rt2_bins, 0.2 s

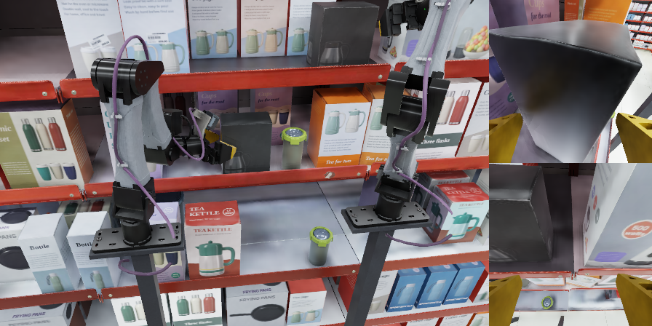R 188 -355 421, 85 -3 -52, 0 -100 5, 93. L 277 81 87, 39 -89 -21, -91 -41 6, 92. Camera -638 152 607, 83 -12 -54, -14 -99 1

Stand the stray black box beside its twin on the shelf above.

0 128 128 128 128 128 128 0 130 127 127 127 128 127 0
